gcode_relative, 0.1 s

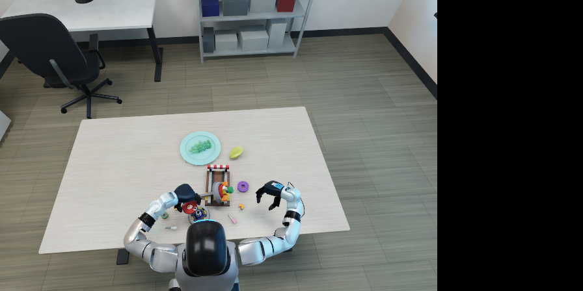R 228 -259 149, -63 53 -57, 65 76 -1, 45, tips -56 55 113, -54 108 120, -62 49 36. L 246 81 145, -16 -5 -98, 31 -95 0, 68, tips 7 41 125, 8 123 132, 42 42 54. Camera -154 -32 1215, 56 -3 -83, -7 -100 -1

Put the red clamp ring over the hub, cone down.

T1 G91 G1 X0.0 Y0.0 Z0.0 A0.0 B0.0 C0.0 S49.2
T2 G91 G1 X-2.3 Y-6.9 Z-1.2 A0.0 B0.0 C-3.3 S54.9
